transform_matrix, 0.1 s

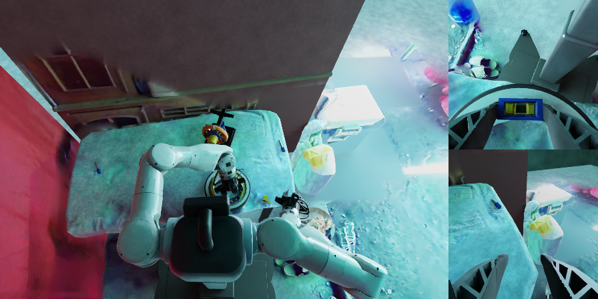R 270 -384 117, 79 -34 -51, -39 -92 1, 40. L 274 -105 79, -43 -14 -89, -31 95 0, 48. Camera -169 -33 1320, 50 -3 -86, -5 -100 0
right matrix: 0.476 -0.391 0.788 0.270 -0.197 -0.920 -0.338 -0.384 0.857 0.005 -0.515 0.117; gripper: 0.040
left matrix: -0.848 -0.310 -0.430 0.274 -0.278 0.951 -0.138 -0.105 0.452 0.003 -0.892 0.079; gripper: 0.048

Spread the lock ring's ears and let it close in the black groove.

right matrix: 0.475 -0.390 0.789 0.270 -0.198 -0.921 -0.336 -0.384 0.857 0.004 -0.515 0.117
left matrix: -0.849 -0.307 -0.430 0.274 -0.275 0.952 -0.137 -0.105 0.451 0.002 -0.892 0.076; gripper: 0.034
